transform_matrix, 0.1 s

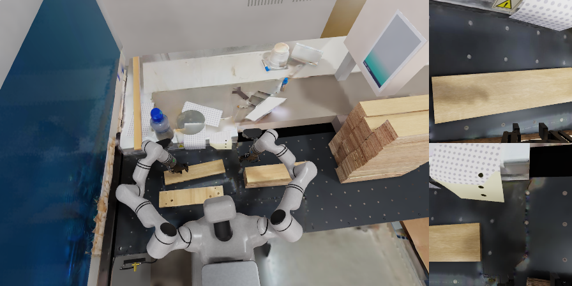R 396 -179 137, 13 20 -97, 8 -98 -19, 51. L 371 178 138, 2 -29 -96, 5 -96 29, 32. Camera -109 29 1288, 49 -3 -87, -11 -99 -2
right matrix: 0.988 0.084 0.129 0.396 0.057 -0.979 0.196 -0.179 0.142 -0.186 -0.972 0.137; gripper: 0.051
left matrix: 0.999 0.051 0.020 0.371 0.054 -0.957 -0.285 0.178 0.005 0.286 -0.958 0.138; gripper: 0.032

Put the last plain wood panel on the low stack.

right matrix: 0.987 0.099 0.125 0.403 0.073 -0.977 0.198 -0.148 0.142 -0.186 -0.972 0.117; gripper: 0.050
left matrix: 0.998 0.064 0.019 0.375 0.067 -0.955 -0.288 0.207 0.000 0.289 -0.957 0.117; gripper: 0.031
